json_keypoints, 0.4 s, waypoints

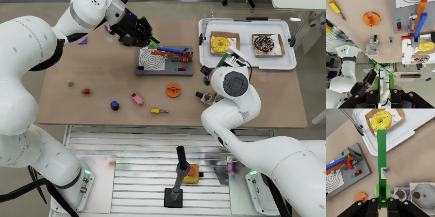R 347 -162 157, 58 1 -82, -44 -84 -32, 13. L 430 71 257, -15 -72 -67, 99 -15 -6, 20. Camera -208 25 1051, 42 1 -91, 2 -100 0
{"right": {"points": [277.5, -162.3, 254.7, 354.1, -147.6, 162.0, 339.6, -175.6, 151.5]}, "left": {"points": [448.3, 157.5, 338.2, 450.1, 67.8, 256.1, 410.2, 74.0, 258.4]}}

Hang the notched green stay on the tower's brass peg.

{"right": {"points": [270.4, -73.2, 237.3, 360.2, -63.0, 157.8, 355.7, -82.1, 152.8]}, "left": {"points": [455.2, 146.7, 333.5, 452.3, 49.9, 259.8, 413.0, 52.1, 269.7]}}
